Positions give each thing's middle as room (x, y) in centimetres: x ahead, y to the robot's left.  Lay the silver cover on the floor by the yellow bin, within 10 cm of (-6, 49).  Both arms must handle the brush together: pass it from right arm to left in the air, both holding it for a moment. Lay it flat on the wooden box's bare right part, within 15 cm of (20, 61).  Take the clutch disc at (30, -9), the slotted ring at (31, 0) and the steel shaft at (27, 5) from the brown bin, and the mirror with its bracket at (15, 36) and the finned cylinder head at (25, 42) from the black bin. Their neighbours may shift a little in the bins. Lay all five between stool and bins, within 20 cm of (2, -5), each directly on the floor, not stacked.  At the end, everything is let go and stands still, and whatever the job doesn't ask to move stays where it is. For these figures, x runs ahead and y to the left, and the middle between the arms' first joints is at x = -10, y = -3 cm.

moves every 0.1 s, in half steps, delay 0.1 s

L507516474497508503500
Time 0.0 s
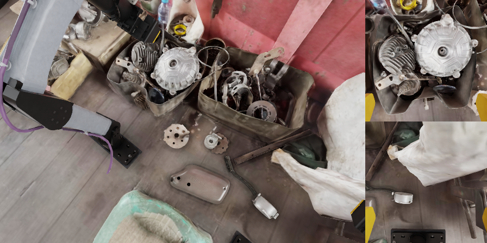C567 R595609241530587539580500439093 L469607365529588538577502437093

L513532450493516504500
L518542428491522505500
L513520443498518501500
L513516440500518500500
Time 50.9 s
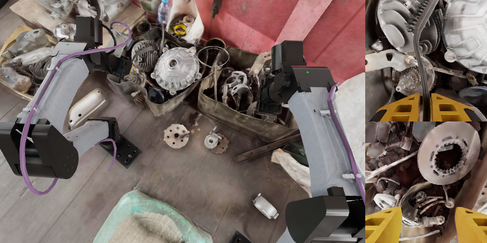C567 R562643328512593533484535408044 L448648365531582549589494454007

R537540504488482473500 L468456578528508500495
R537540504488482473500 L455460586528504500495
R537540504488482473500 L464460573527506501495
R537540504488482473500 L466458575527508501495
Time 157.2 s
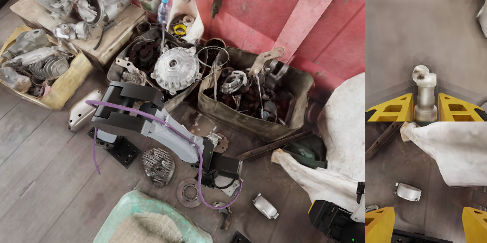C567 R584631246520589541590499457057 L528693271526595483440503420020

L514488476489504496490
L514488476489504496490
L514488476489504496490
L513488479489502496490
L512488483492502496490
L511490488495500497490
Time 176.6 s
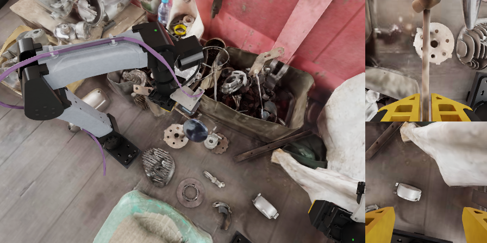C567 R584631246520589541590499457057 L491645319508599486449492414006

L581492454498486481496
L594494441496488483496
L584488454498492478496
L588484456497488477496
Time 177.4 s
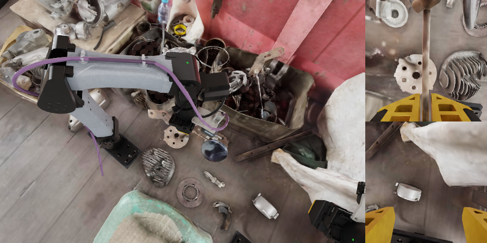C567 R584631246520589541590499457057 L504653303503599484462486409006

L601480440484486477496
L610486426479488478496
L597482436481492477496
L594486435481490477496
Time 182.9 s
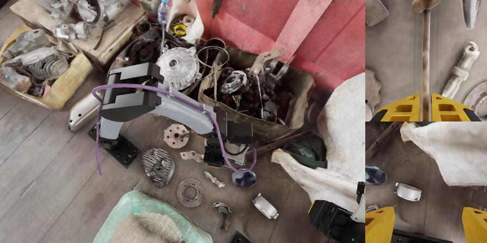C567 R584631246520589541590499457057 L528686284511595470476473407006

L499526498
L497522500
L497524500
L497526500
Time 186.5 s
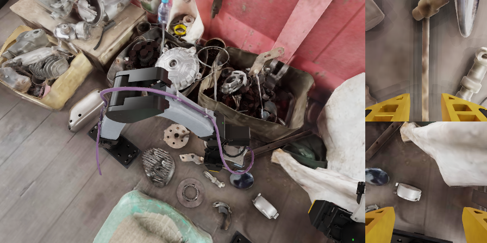C567 R584631246520589541590499457057 L529691284513594469474473407025

L490502503
L490502503
L490502503
L490502503
L491502505
L493502504
L494500502
L495500504
L495500504
L495500504
L495500504
L495500504
L495500504
L495500504
L495500504
L497500503
L497500503
L497500503
L497500503
L497500503
L497500503
L497500503
hold
L497500503
L495480509
L493462514
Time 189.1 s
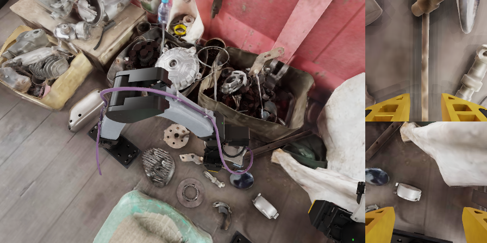C567 R584631246520589541590499457057 L528691284512594469474473407025

L494418515
L503374513
L510340515502500490505
L511328522507498486505
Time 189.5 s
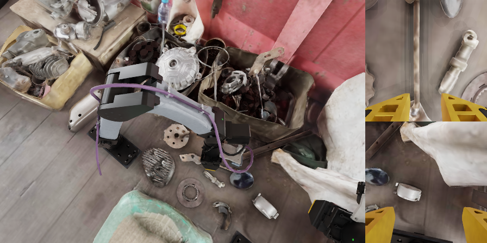C567 R584631246520589541590499457057 L527679284510595469473473408028

L490338542517496483517
L473352558526496481515
L469378567530496480518
L478396565531496477510
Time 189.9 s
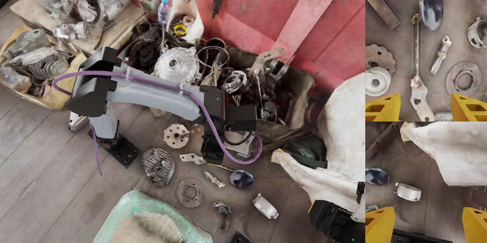C567 R584631246520589541590499457057 L525659288518595475472481406046

L489420556525496480510
L497436547522496482505
L502450537516496485505
L508456529513496484500
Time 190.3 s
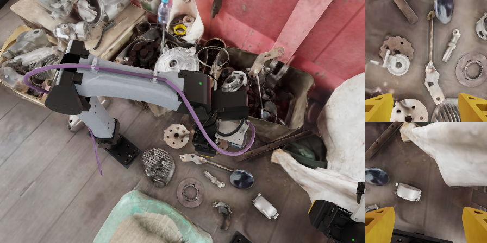C567 R584631246520589541590499457057 L521649294524596486471494405059

L511462522509496485500
L514466520505496488500
L514470517504496489500
L514470514504498489500
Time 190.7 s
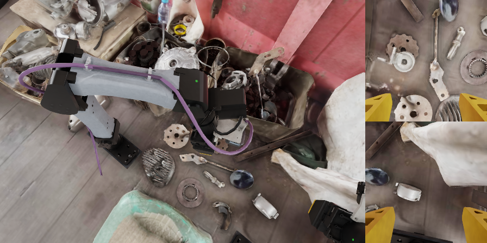C567 R584631246520589541590499457057 L520648295525596489471496404060

L514470514503498487500
L516470513503496487500
L516470513503496487500
L516470513503496487500
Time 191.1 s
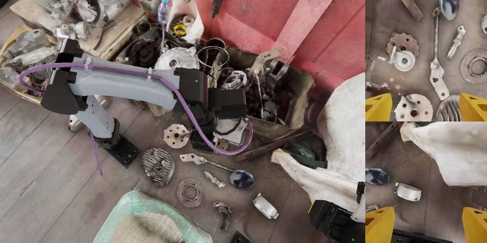C567 R584631246520589541590499457057 L520648295525596489471497404060

L516470513503496487500
L516470513503496487500
L516470513503496487500
L516472510501496489500
L515476509500498490500
L511486504501498494500
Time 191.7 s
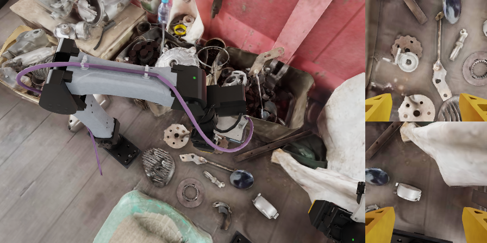C567 R584631246520589541590499457057 L521645296529595490472499404060

L507494502
L507496499
L507496499
L507496499
L506496498
L506496498
L507496499
L506496498
L506496498
L506496498
L506496498
L506496498
L506496498
L504496499
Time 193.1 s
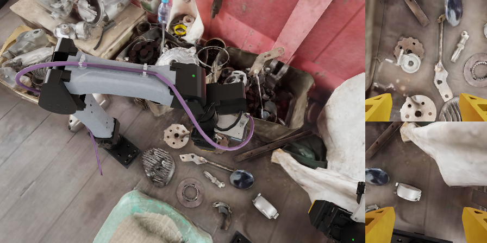C567 R584631246520589541590499457057 L522644297529595491472499404060

L504500499
hold
hold
hold
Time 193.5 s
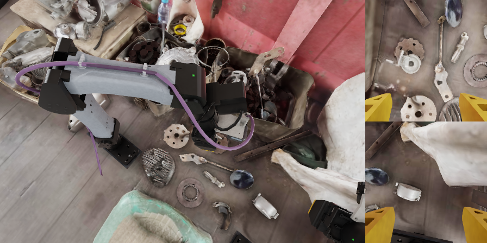C567 R584631246520589541590499457057 L522644297530595491472499404060

hold
hold
hold
hold
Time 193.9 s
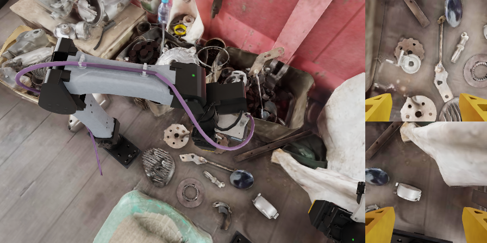C567 R584631246520589541590499457057 L522644297530595491472499404060

done
